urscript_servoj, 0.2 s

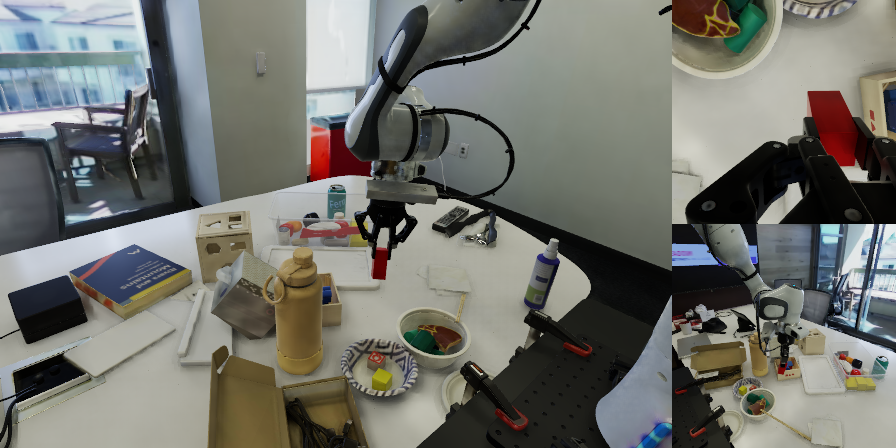R joints 8 28 -15 -125 25 145 13, 527 -51 183, -7 13 -99, 65 76 5, 29. Camera 31 519 634, 67 -59 -46, -65 -76 3
servoj([0.1465, 0.4951, -0.2650, -2.1806, 0.4385, 2.5283, 0.2329])
rq_move(170)

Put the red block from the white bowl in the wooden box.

servoj([0.1940, 0.5578, -0.2497, -2.1129, 0.4050, 2.6419, 0.2301])
rq_move(255)
